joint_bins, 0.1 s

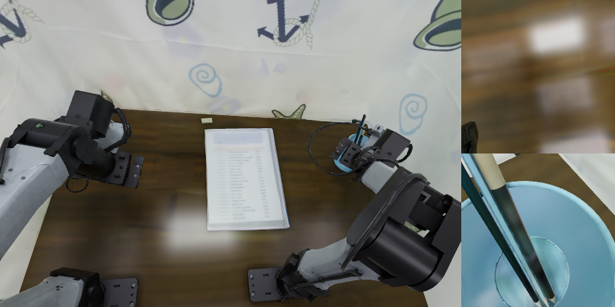R joints -40 94 45 3 -4 -3, 325 -487 68, 58 -39 -71, -57 -82 -1, 98. L joints -12 74 59 -61 0 -1, 253 177 138, 24 -5 -97, -18 -98 0, 97. Camera -3 -5 706, 47 -14 -87, -7 -99 12

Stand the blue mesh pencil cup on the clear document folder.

128 128 128 129 128 128 255 128 128 128 128 128 128 255
